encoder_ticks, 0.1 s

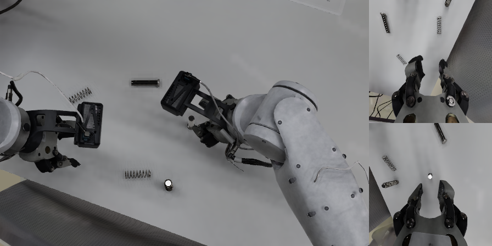R joints -32 -73 28 -71 -42 -35 61, 471 21 82, 9 50 -86, 98 -18 0, 39. L joints 54 -22 -39 -116 35 -28 -52, 333 222 116, 15 -38 -91, -94 -33 -2, 38. Camera 237 -25 926, 25 9 -96, 34 -94 0
1682,1220,2372,1242,1572,1655,2737,39,2667,1800,1609,724,2443,1733,1454,38

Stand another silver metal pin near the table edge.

1682,1205,2367,1261,1560,1651,2731,40,2667,1802,1608,724,2442,1733,1453,38
